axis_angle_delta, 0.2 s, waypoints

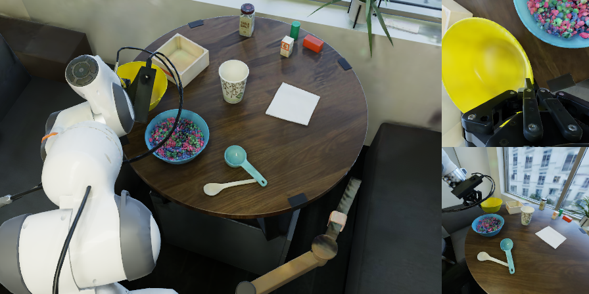R 503 271 102, 42 9 -90, -88 -18 -43, 3. Camera -111 -260 1074, 51 21 -83, 38 -92 0

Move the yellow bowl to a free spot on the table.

position: 1.6 0.9 -4.1; rotation: -0.24 0.46 -0.85 1.9; gripper: 0.0
